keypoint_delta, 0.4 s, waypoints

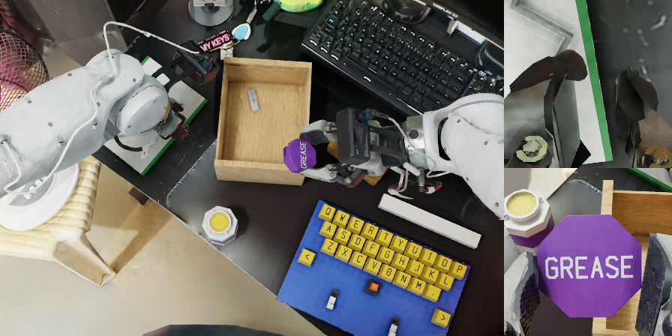R 79 886 258, -94 35 0, 0 0 100, 49. L -131 1016 350, 17 97 16, 70 -1 -71, 13. Camera 1079, 0 97 26, 100 0 0

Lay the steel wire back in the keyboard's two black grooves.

R500500500500500512500500488 L463514517496500477524500484
